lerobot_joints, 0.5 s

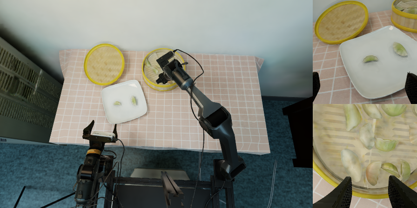R joints 37 130 -121 -11 67 5, 449 -7 121, 34 4 -94, 54 -82 16, 42. L joints -4 -1 0 2 26 5, 172 290 138, 92 -2 -38, -8 -99 -15, 99. Camera 26 34 917, 32 1 -95, 4 -100 0
{"right_j1.pos": 37.0, "right_j2.pos": 130.5, "right_j3.pos": -121.4, "right_j4.pos": -10.9, "right_j5.pos": 67.4, "right_j6.pos": 4.8, "right_grip.pos": 42, "left_j1.pos": -3.9, "left_j2.pos": -0.6, "left_j3.pos": 0.3, "left_j4.pos": 1.9, "left_j5.pos": 25.9, "left_j6.pos": 4.7, "left_grip.pos": 100}

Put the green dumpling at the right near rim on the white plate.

{"right_j1.pos": 28.9, "right_j2.pos": 130.2, "right_j3.pos": -119.9, "right_j4.pos": -9.6, "right_j5.pos": 64.7, "right_j6.pos": -7.6, "right_grip.pos": 43, "left_j1.pos": -3.9, "left_j2.pos": -0.6, "left_j3.pos": 0.3, "left_j4.pos": 1.9, "left_j5.pos": 25.9, "left_j6.pos": 4.7, "left_grip.pos": 100}
